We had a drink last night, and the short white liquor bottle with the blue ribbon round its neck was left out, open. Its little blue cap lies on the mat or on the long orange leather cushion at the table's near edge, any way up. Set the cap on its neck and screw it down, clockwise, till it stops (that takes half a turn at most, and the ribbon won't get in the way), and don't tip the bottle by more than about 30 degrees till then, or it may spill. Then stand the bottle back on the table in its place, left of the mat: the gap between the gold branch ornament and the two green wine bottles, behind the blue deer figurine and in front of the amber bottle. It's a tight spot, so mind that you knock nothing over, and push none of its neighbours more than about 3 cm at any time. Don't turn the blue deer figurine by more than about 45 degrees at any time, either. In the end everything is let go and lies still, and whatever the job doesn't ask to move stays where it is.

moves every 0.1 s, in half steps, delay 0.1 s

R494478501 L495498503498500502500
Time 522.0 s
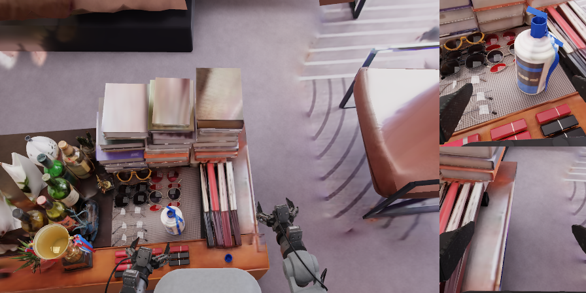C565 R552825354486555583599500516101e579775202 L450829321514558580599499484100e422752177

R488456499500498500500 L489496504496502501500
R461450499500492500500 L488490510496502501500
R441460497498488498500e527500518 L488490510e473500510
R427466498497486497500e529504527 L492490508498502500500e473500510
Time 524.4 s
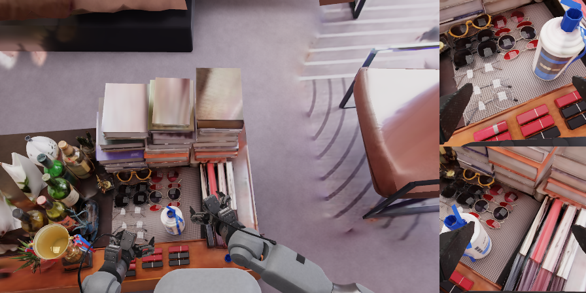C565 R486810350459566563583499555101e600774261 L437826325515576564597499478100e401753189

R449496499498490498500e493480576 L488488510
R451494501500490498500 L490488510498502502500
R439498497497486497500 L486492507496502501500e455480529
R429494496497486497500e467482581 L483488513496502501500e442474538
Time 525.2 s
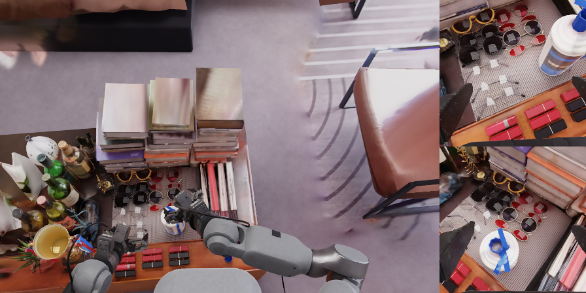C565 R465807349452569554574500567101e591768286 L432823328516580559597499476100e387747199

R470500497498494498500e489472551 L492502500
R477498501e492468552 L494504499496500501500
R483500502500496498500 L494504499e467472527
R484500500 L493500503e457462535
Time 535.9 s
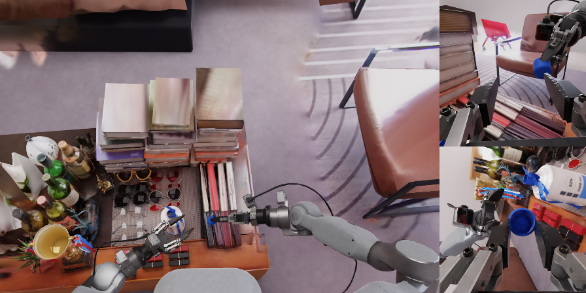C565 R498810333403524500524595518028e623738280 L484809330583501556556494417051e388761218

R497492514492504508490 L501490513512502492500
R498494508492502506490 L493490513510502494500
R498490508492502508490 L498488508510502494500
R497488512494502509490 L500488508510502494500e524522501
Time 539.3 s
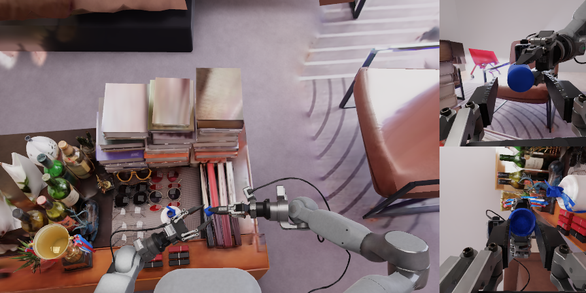C565 R496805337401512500512599508028e620738286 L497805337586486549549499413051e413779221

L501494504
L501494504
L501494504
L502494502
L502496500
hold
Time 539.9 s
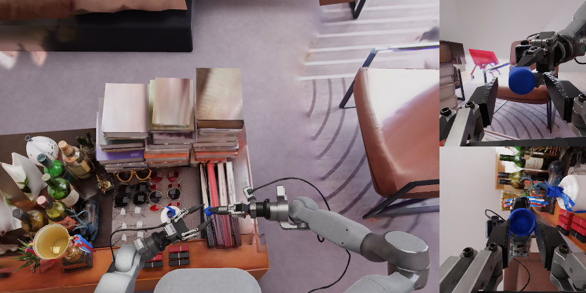C565 R496805337401512500512599508028e620738286 L497804337586486549549500413051e413779221

hold
hold
L500500500500500500460
L500500500500500500460
L500500500500500500460
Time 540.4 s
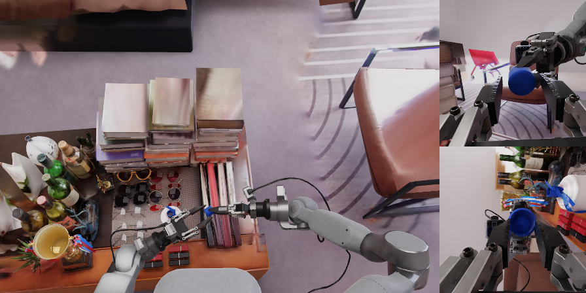C565 R496805337401512500512599508028e620738286 L497804337586486549549500413028e413779221

L500500500500498500473
L500500500500498500473
L498500500500500500473
hold
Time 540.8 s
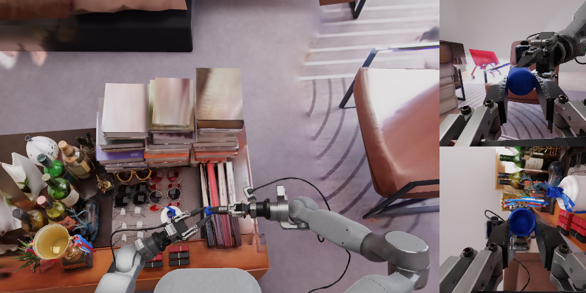C565 R497804337401512501512599508028e620738286 L497804337586486549550500413028e413779221

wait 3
R500502500498500502524
R500502500498502502524
R500502502500502500520
R500502500500500500507
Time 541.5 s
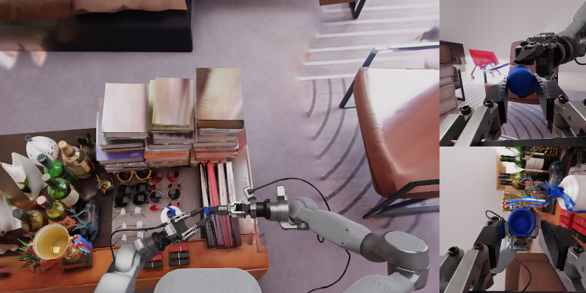C565 R496805337401512501512599507049e620738286 L497804337586486549549500413028e413779221

hold
hold
hold
R529496507500500500513 L478504487
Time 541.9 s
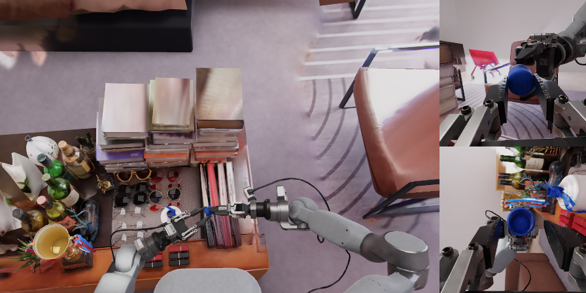C565 R497805337401511501511599507050e620738285 L497804337586486549549500413028e412779220

R559492513500500500512 L456508476
R558496517500502498509 L458512476
R523506509507502495515 L478508489490496506490e501490469
R494510499513502495514 L491502496485494511490e502488464
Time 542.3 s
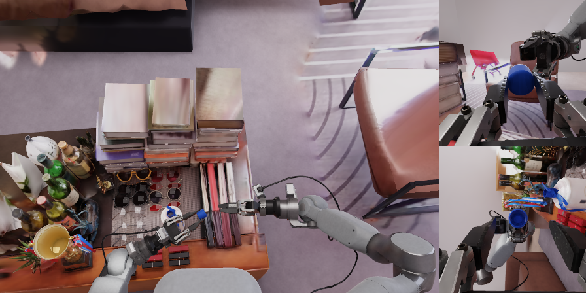C565 R505804339401512501512599509065e622736284 L490806334586489550550499413028e409776217

R482518496522502493535e498494508 L489486502480492516490
R477524493528502492528e497500505 L485482501475490521490
R470530489533502489520 L484476500474490525490
R466530488535504489506 L488474497474492525490
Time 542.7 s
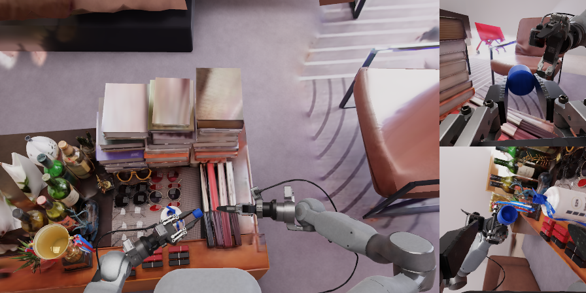C565 R501810339402519507520594528099e622736284 L486806335582511556557490419028e405771210

R464528488535504489500 L488472499476490523490
R463530490535504489500 L488474499476490523490
R461528489537504492500 L490476500474490525490
R462532485535502489500 L487474503474490525490
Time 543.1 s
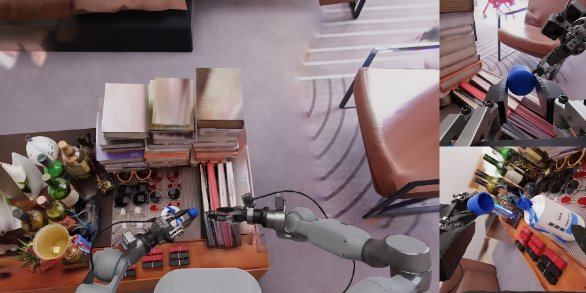C565 R495816338404524517529581552100e620739284 L482804336573537558566485426028e400766208

R465534484535502489500 L489472502474492523490
R466530488535504489500e486532491 L488470506476492523490
R464534486535504489500e484536490 L488470508476490523490
R463528490535504489500 L490470508476490523490e322374663
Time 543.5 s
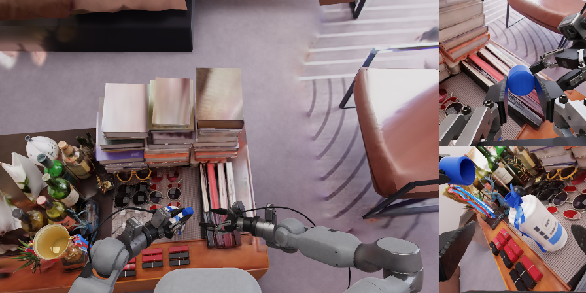C565 R488824337407527526537561570100e617745284 L479800338561558554575481436028e391760219

R463530492535504489500 L487488495471494530490e324330707
R466532488535504489500 L481492492468494534490e379332711
R466536486535504489500 L473492494467492536490e429350695
R470538489535506489500 L466490498467490536490e466368679
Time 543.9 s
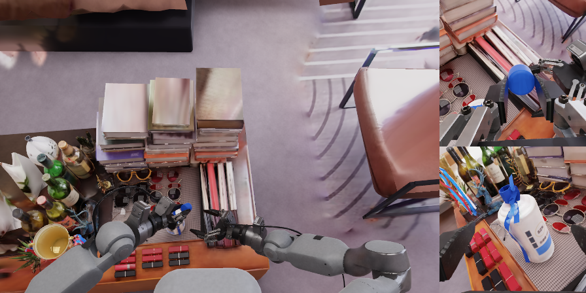C565 R482830336410526536544536582100e612752283 L478797338548576544581482444028e369739249

R469538491535504489500e467550482 L463488500465488537490e490368674
R470540489534504487500e467552474 L458486503463488539490e509372670
R485524501520506494500 L457490507474490533490e511394625
R484516498517504496500 L456488513476490534490e520408611
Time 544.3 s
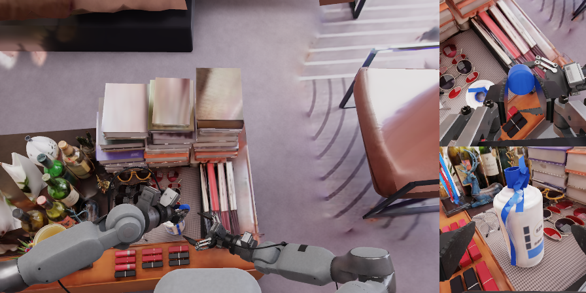C565 R476836333413523544548514587100e606760281 L475796337534589531586484451028e368724272

R485520503522504493500 L464488512479492528490e526428592
R479520495522502495500 L480488516485496519490
R489516493511502496500e485526476 L488496510491496512490
R498512498e498516473 L488496508489494514490
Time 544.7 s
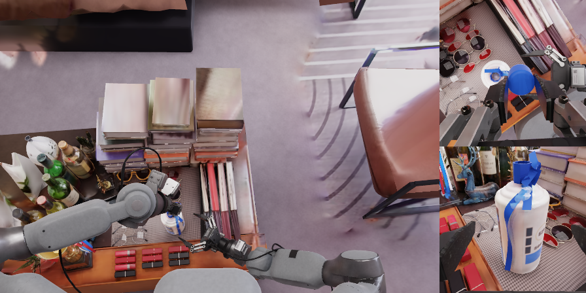C565 R473840333415521548549500587100e603764280 L470794338519596521590491457028e372712288

R503502505 L487496501482494516490
R503500505 L488492510482494516490e532446556
L483492511484494517490e535440553
L479492512483492519490
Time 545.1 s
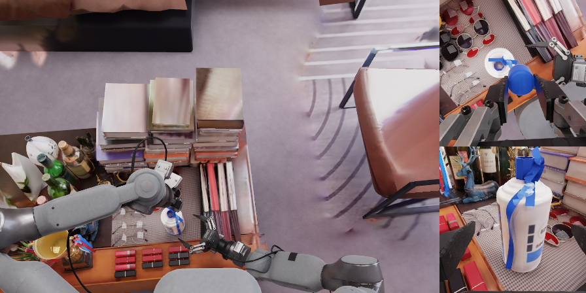C565 R473840334415520549550500587100e602766277 L469793338508599508593495463028e378705297

Re502506484 L481492510483492519490
Re502508480 L490496510492496510490
L494500507e514462511
L494504501e507468506
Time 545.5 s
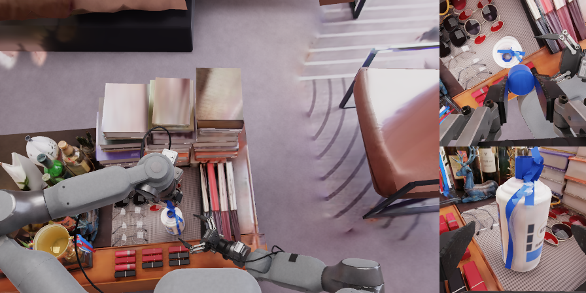C565 R473840334415521549550500587100e602766275 L467791339502600500594498466028e383699303

L491502502
L496502501
L498502500
hold
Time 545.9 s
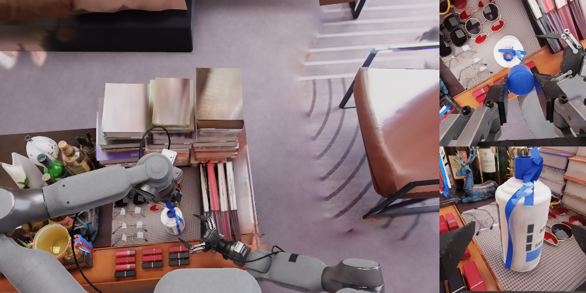C565 R473840334415521549550500587100e602767275 L466791339501600501594500466028e383696303

hold
hold
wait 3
R478508514
R461514526
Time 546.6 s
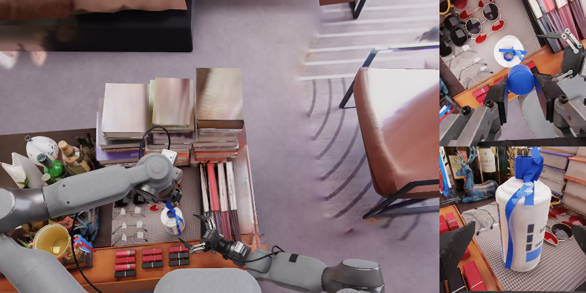C565 R472841334415521549550500587100e601767275 L466792339500600501594500466028e383696303

R461510528
R472508526
R476512523e474520496
R475506519e475520492
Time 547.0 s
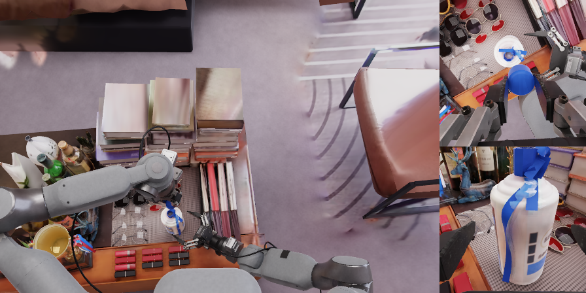C565 R465843339415521548549500587100e595771277 L466792339500600501594500466028e383696303

R482506516
R485508511
R486504507
R488502510
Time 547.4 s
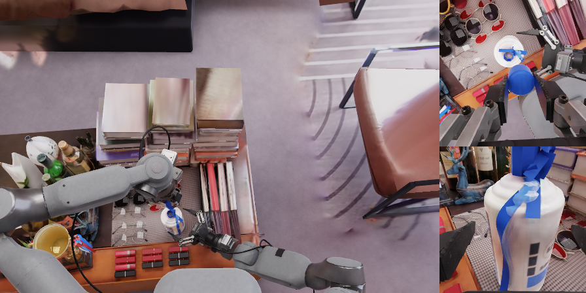C565 R462844340415521549550500587100e592773277 L466792339500600501594500466028e383696303

R485502511
R485500513e485512495
R488500510e488510491
R495500505
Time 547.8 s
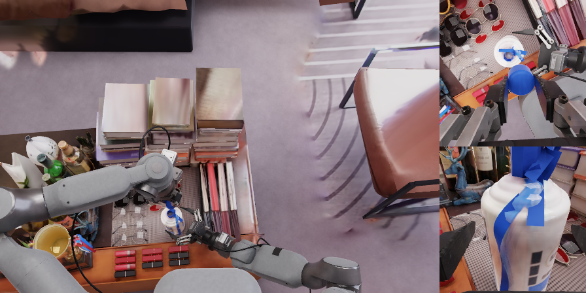C565 R460844342415521549550500587100e590774277 L466792339500600501594500466028e383696303

R496502501
hold
hold
hold
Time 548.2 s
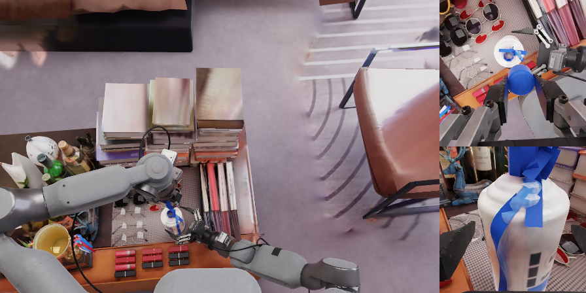C565 R460845342415521549550500587100e589775276 L466792339500600501594500466028e383696303

hold
hold
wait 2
R500498500502500500460
R500498500500500500460
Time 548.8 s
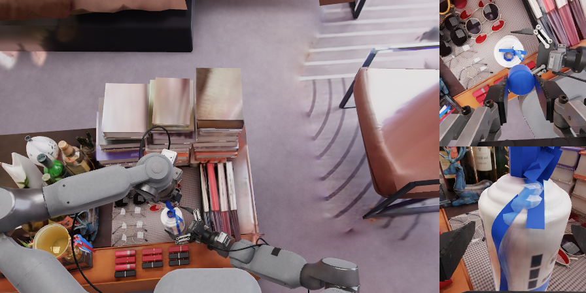C565 R459845342415520549550500587091e589775276 L466792339500600501594500466028e383696303

R500500500500500500460
R500500500500500500460
R500500498500500500460
R500500498500500500460
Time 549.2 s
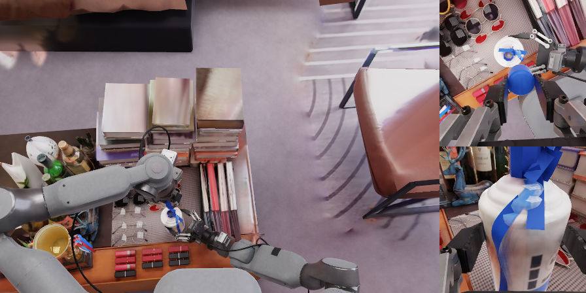C565 R459844343415520549550500587077e590774276 L466792339500600501594500466028e383696303

R500480498
R500458500
R500418502
R493384505
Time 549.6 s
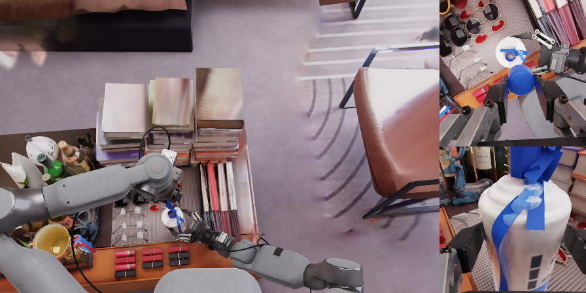C565 R461838342416524549550500586077e595771276 L466792339500600501594500466028e383696303

R508382520503498505490
R527398537503498505490e546468498
R524440532e526484494
R506468518503502505490
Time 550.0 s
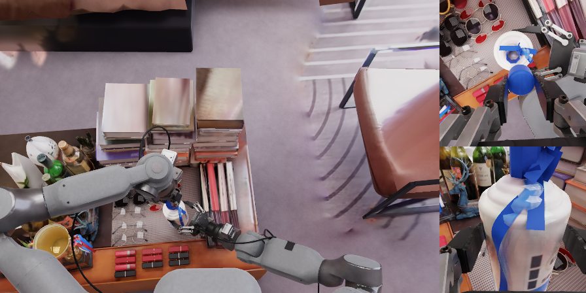C565 R465824347416522549550499587077e601767276 L466792339500600501594500466028e383696303

R493486496
R493486496
R494486499
R494486501
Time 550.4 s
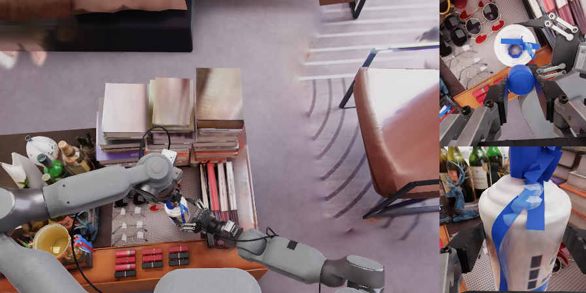C565 R465824347415522549550500587077e602766276 L466792339500600501594500466028e383696303

R496490501
R496492501
R498494502
R498496502
